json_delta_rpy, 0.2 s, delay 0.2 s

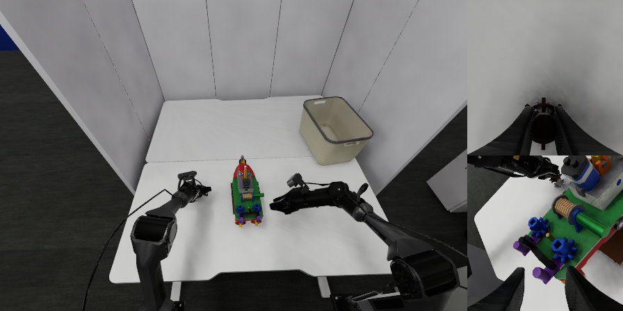R 310 -75 228, 18 81 -56, 68 -51 -52, 35. L 469 262 60, 48 10 -87, 20 -98 0, 18. Camera -45 70 929, 65 0 -76, -3 -100 -3

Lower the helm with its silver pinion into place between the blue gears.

{"left": {"position": {"x": -5.1, "y": -15.7, "z": 29.9}, "rotation": {"roll": 0.3, "pitch": -0.1, "yaw": -2.9}, "grip": 0.00}}
